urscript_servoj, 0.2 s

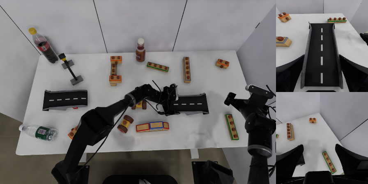R joints -27 58 -44 1 33 -1, 272 -434 183, 66 -31 -69, -43 -90 -1, 99. L joints -45 132 -103 -57 40 83, 316 -190 42, -3 -78 -63, -100 4 0, 92. Camera 2 13 852, 43 -1 -90, -2 -100 0
servoj([-0.4681, 1.0123, -0.7671, 0.0110, 0.5760, -0.0182]) # right
rq_move(2) # right
servoj([-0.7803, 2.3041, -1.7951, -0.9923, 0.7024, 1.4566]) # left
rq_move(20) # left

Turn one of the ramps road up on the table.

servoj([-0.4655, 1.0086, -0.7518, -0.0004, 0.5624, -0.0115]) # right
rq_move(0) # right
servoj([-0.7755, 2.3106, -1.7856, -1.0051, 0.6883, 1.4630]) # left
rq_move(51) # left
